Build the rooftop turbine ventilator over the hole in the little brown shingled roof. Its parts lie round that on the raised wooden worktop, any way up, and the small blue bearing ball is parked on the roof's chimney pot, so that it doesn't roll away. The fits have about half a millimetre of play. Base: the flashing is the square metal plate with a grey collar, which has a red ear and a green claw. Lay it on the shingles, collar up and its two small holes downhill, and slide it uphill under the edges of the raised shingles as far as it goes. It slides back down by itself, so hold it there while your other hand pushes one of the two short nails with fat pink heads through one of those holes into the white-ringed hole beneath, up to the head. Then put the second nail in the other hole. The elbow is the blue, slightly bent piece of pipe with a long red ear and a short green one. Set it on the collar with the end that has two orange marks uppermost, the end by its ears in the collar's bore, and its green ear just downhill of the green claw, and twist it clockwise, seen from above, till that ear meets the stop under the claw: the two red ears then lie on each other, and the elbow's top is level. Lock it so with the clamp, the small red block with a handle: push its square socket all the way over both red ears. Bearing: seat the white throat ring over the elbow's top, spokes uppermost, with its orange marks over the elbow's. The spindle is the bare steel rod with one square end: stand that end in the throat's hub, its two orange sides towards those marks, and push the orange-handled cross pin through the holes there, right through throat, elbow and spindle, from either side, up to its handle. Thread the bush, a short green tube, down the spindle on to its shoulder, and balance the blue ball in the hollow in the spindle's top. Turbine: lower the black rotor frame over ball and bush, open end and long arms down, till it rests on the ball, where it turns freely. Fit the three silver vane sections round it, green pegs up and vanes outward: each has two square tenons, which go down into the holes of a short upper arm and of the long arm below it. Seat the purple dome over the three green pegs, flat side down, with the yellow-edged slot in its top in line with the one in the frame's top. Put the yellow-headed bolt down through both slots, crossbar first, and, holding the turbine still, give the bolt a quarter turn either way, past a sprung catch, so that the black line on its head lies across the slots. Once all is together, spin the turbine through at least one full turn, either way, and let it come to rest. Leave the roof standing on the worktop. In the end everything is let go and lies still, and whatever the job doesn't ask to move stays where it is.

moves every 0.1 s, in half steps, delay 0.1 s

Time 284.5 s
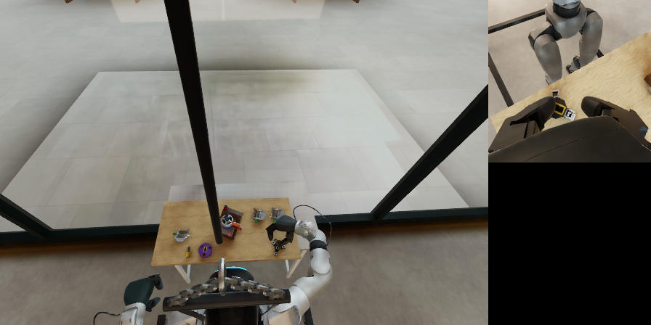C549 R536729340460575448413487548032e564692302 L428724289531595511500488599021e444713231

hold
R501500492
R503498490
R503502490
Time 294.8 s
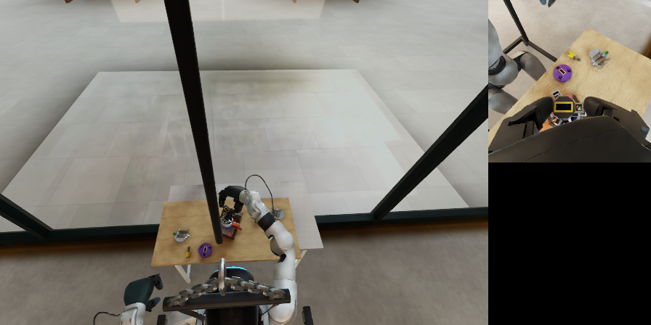C549 R483702360445569453435501576037e534680319 L428724289531595511500488599021e444713231

R497514500502498503490
R497514500
R497514500
R497512500
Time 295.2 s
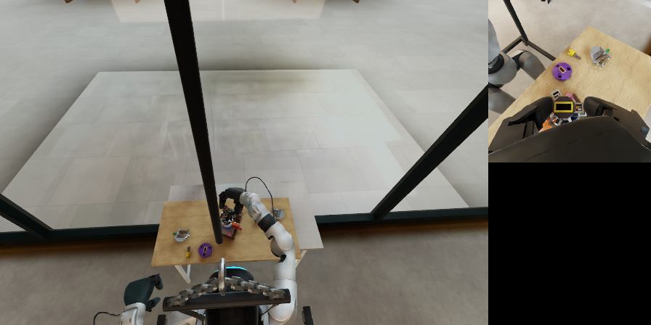C549 R483706360444568452435500576037e534682319 L428724289531595511500488599021e444713231

R497512500
R497512500
R498512501
R498512501
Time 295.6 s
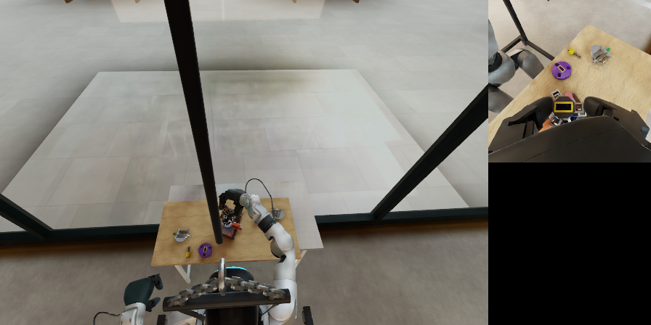C549 R483708360444568452435500576037e534684319 L428724289531595511500488599021e444713231

R498512501
R500508500
hold
hold
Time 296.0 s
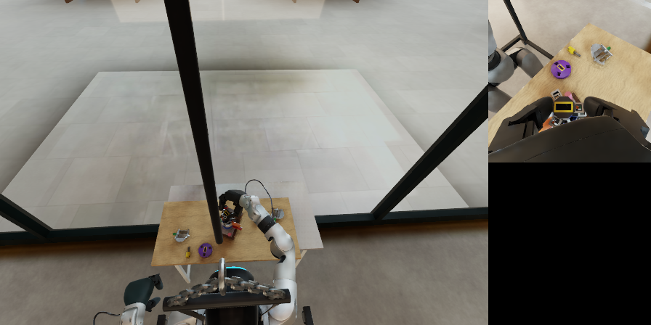C549 R483709360444568453435499576037e534684319 L428724289531595511500488599021e444713231

hold
hold
hold
R500500500
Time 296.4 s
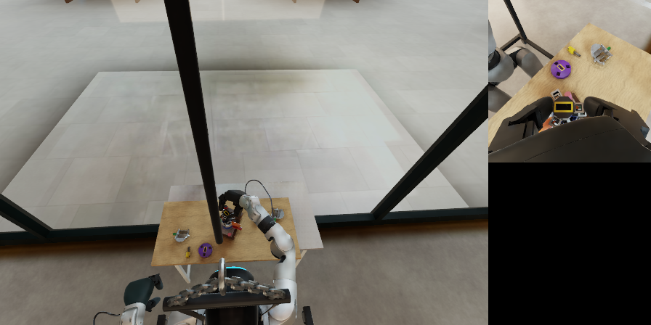C549 R483709360444568453434499575037e534684319 L428724289531595511500488599021e444713231

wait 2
R500498500
hold
R500498500500500500519
R500498500500500500519
R500498500500500500516
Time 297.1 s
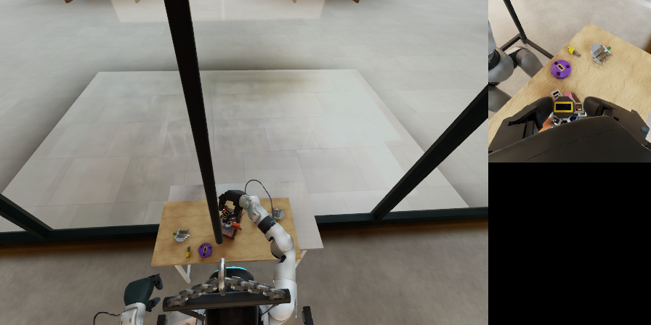C549 R483709360444568453435499576039e534684319 L428724289531595511500488599021e444713231

R499498498501498502511
R499498498501498502508
R499498498501498502507
R500496500501500502506
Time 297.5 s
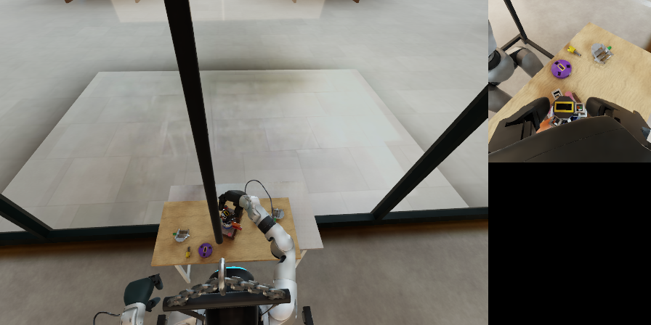C549 R483709360445568453434499576045e535685319 L428724289531595511500488599021e444713231

R500496500501500502506
R498498501500500500505
R500498503500500500505
R501498502500502500505
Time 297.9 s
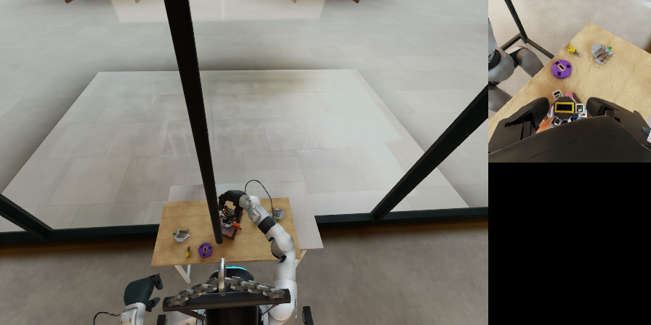C549 R483709360445568453434499575045e535684319 L428724289531595511500488599021e444713231

R499498498500500500505
R496498498500500500505
R506490508500500500505
R513482513500500500505
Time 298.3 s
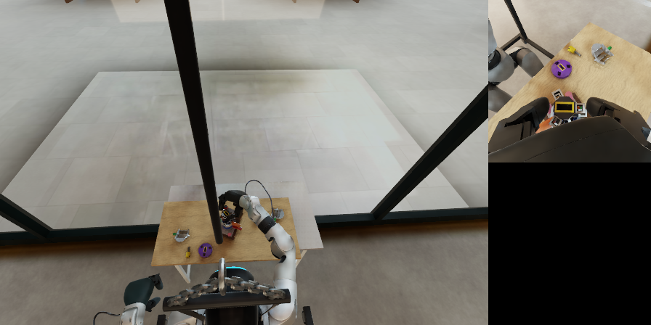C549 R483709360445569453435499576046e534684319 L428724289531595511500488599021e444713231

R521472517500500500505
R523468520498500501505
R530478528512502498500
R535492534526508494500
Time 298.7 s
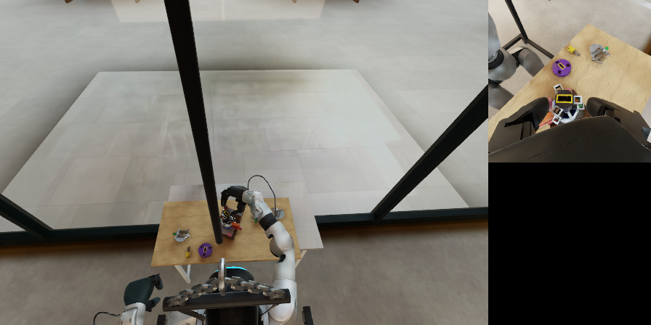C549 R486704363444569453435498576046e534682319 L428724289531595511500488599021e444713231

R544526542545512490495
R553554547556514487495
R558566544563512486491
R555558538567508485493
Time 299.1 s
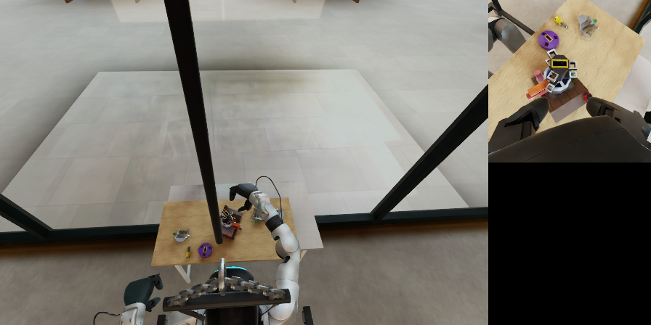C549 R496711373445581482442478578044e541686318 L428724289531595511500488599021e444713231

R554548526569506484490
R546544517568502482493
R547536504568500482490
R547532496569500481493
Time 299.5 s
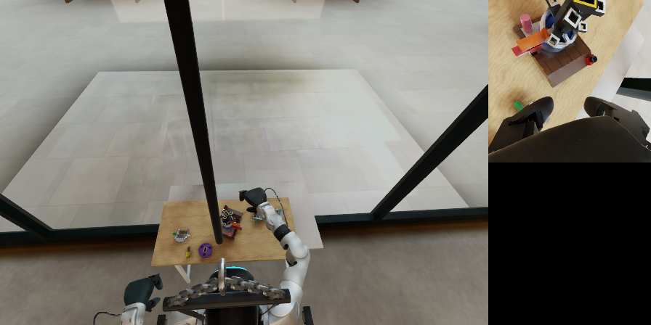C549 R506720377452586518442454567035e549692313 L428724289531595511500488599021e444713231

R545526482567494478490
R541522475565492476492
R535524464564488475493
R531528455563486473500e530536461
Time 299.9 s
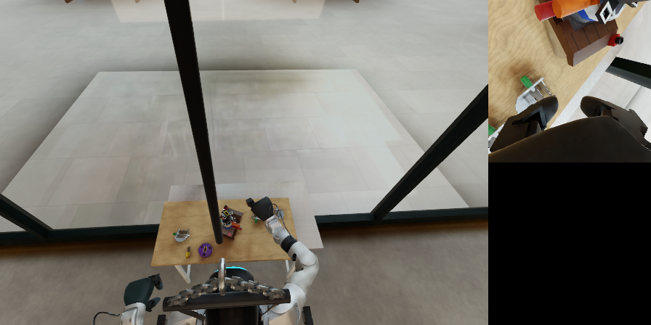C549 R514724374461580546435441547026e555696308 L428724289531595511500488599021e444713231

R523534451554482472500
R518534452547482473500
R509534470532486480500
R504548479519492482500
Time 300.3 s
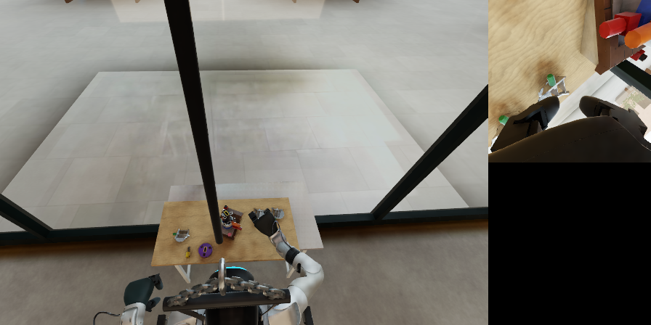C549 R518731366466567566422441520024e559702303 L428724289531595511500488599021e444713231

R504536492507496489500
R506522495502500493500
R505510496
R503508495
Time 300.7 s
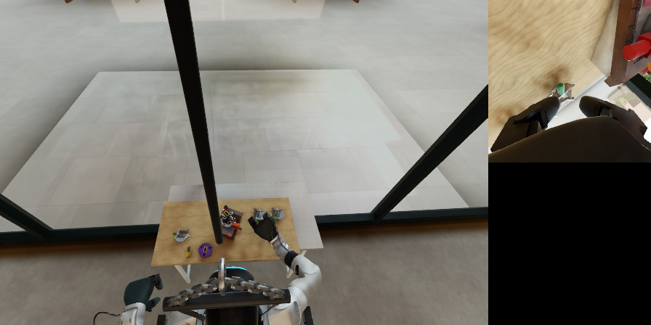C549 R518734366468565569419443517024e558704303 L428724289531595511500488599021e444713231

R503508495
R503508495
R502506496
R500504497
hold
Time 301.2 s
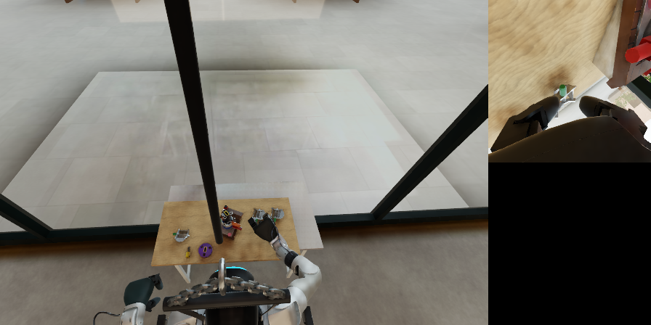C549 R518735366469566568419444517024e558704302 L428724289531595511500488599021e444713231

hold
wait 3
R498512504
R498520507
R497524510
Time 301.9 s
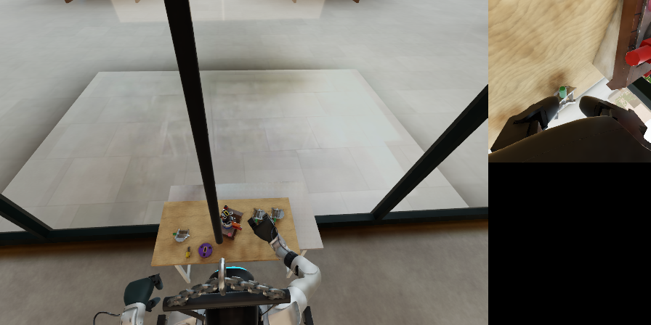C549 R518736366468566569419444517024e557705303 L428724289531595511500488599021e444713231

R499520508
R501518507
R499516508
R499516508
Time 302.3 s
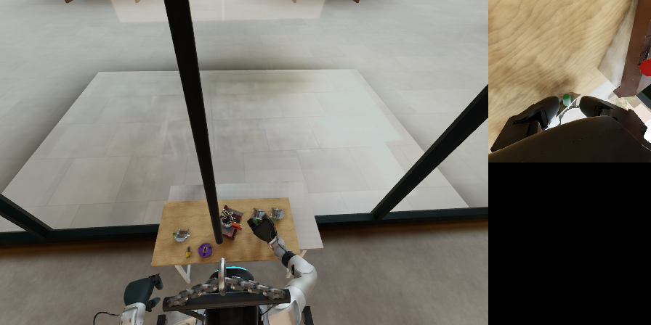C549 R517740367469566569419444517024e554707303 L428724289531595511500488599021e444713231

R499516508
R499508506
R499504506
R500504503
